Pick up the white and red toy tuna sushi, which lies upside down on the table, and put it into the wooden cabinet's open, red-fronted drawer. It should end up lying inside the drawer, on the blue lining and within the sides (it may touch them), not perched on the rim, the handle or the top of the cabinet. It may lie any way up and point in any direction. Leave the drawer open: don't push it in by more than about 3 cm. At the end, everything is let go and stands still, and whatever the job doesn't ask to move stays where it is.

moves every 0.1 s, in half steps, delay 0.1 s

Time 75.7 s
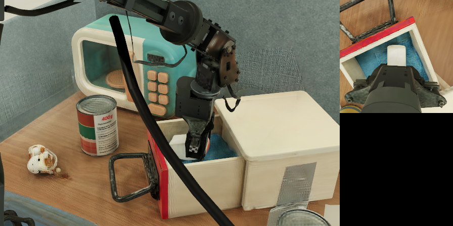C532 R512589369493600506477504403027

R505504494
R502504496
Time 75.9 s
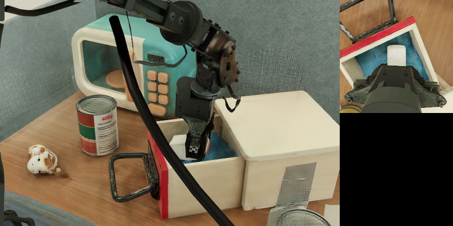C532 R512589369493600506477504403027

R502504496
R502502498
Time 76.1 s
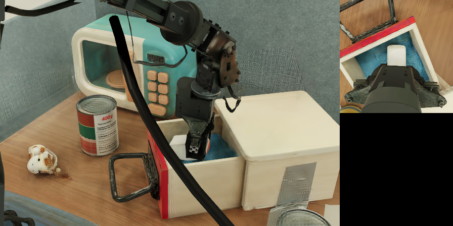C532 R512589368493600506477504403027

R502502498
hold
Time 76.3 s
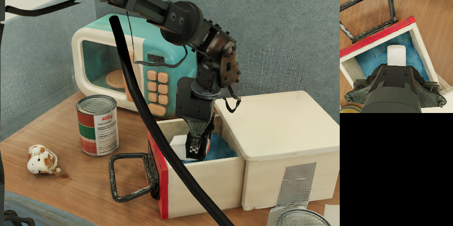C532 R512589368493600506477504403027

hold
hold
